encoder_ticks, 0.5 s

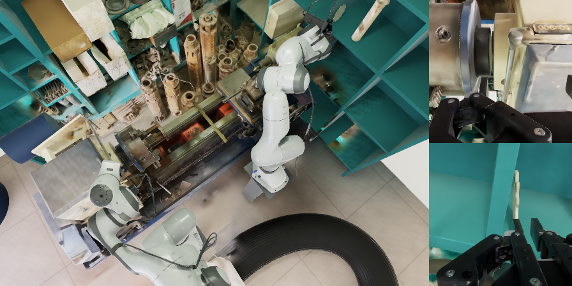R joints -21 38 -47 -92 -126 158 -30, 399 -1047 388, 10 -99 -12, -98 -12 16, 16. L joints 2 -64 9 -160 4 125 7, 345 363 446, 47 -1 -88, -2 100 -2, 88. Camera -116 155 1567, 26 -20 -94, -60 -80 0
1813,2475,1518,1001,618,3851,1705,16,2071,1325,2154,223,2098,3467,2124,88

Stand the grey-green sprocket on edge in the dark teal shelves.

1939,2290,1459,811,591,3788,1638,16,2071,1325,2154,223,2098,3467,2124,88
